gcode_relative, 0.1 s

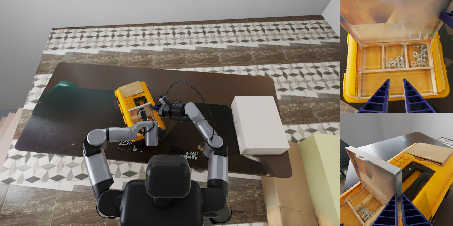R 603 88 283, 33 89 -30, 92 -38 -11, 8. L 489 124 249, 59 23 -77, 36 -93 0, 24. Camera -93 -38 1390, 51 1 -86, 0 -100 -1

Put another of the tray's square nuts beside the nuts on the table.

T1 G91 G1 X0.0 Y0.0 Z0.0 A0.0 B0.0 C0.0 S2.9
T2 G91 G1 X3.4 Y-0.5 Z-0.6 A0.0 B-0.2 C1.9 S25.1
